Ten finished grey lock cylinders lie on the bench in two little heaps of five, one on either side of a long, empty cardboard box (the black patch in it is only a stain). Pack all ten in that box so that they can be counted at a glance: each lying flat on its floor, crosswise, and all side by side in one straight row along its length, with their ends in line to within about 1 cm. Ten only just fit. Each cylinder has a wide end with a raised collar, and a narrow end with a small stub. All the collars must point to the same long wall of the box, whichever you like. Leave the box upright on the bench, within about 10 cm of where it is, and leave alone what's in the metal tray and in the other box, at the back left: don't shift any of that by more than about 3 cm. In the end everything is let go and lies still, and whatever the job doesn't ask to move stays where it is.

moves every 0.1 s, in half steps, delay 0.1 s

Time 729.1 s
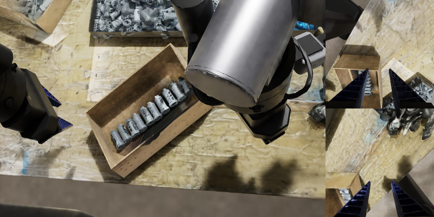C568 R493654284501600500553500415045e551578254 L413654292500600500447500585045e356562261

hold
hold
hold
hold
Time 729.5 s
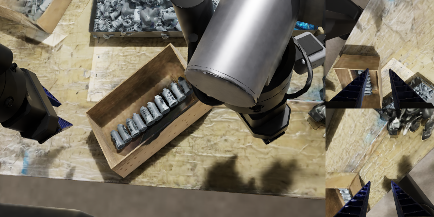C568 R493654284501600500553500415045e551578254 L413654292499600500447500585045e356562261

done
